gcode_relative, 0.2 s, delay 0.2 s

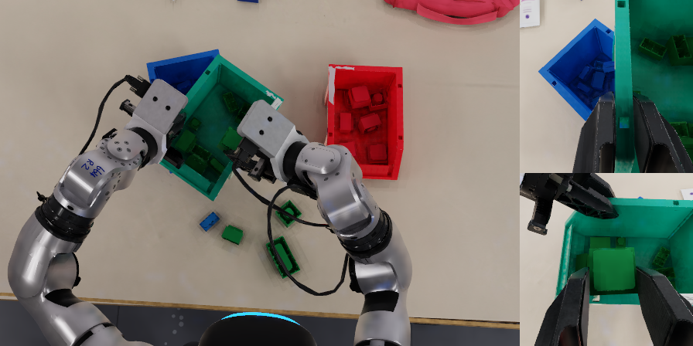R 332 57 203, 32 78 -54, 91 -40 -4, 30. L 381 151 162, 70 -29 -65, -47 -88 -12, 11. Camera 40 -7 1067, 28 3 -96, 11 -99 0

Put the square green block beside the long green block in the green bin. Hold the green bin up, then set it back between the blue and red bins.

T1 G91 G1 X4.6 Y7.1 Z-12.2 A-1.5 B1.1 C-0.1 S0.0
T2 G91 G1 X-0.1 Y0.1 Z-0.3 A0.0 B0.0 C0.0 S0.0
